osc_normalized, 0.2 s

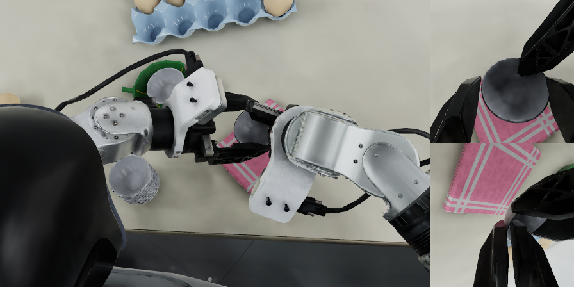R 261 -75 79, 40 42 -81, 15 84 52, 4. L 265 -49 84, 28 -81 -51, -94 -33 1, 56. Camera -17 -195 727, 36 27 -89, 12 -96 -24

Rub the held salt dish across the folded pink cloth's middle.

[0.004, 0.003, -0.004, -0.005, -0.007, -0.002, 1.00, 0.001, 0.001, 0.002, 0.001, 0.000, -0.009, -0.68]
